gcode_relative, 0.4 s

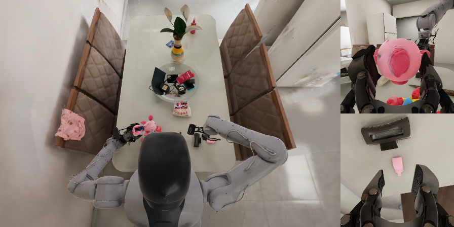R 341 -257 116, 2 1 -100, 96 -28 2, 47. L 347 180 226, 31 -80 52, -93 -36 0, 67. Camera 44 -36 1237, 38 1 -93, 0 -100 -1

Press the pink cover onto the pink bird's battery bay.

T1 G91 G1 X-4.5 Y-33.1 Z-21.5 A0.4 B0.0 C4.6 S46.2
T2 G91 G1 X0.0 Y0.0 Z0.0 A0.0 B0.0 C0.0 S26.8
